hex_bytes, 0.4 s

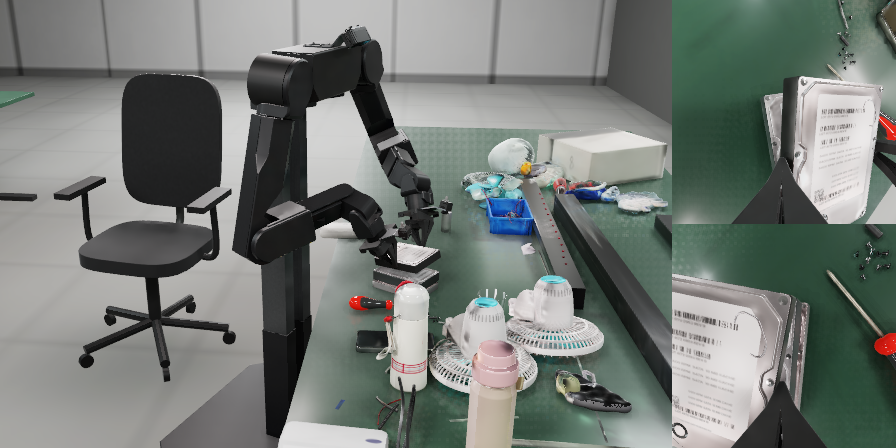R 148 744 1739, 49 87 4, -51 32 -79, 0. L 228 723 1819, 7 86 -50, -69 -32 -65, 0. Base. Camera 828, 0 34 94, 100 0 0

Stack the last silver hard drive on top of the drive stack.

7B88468958167EF7E9FFF7888278D87C07EA810FFF800800800
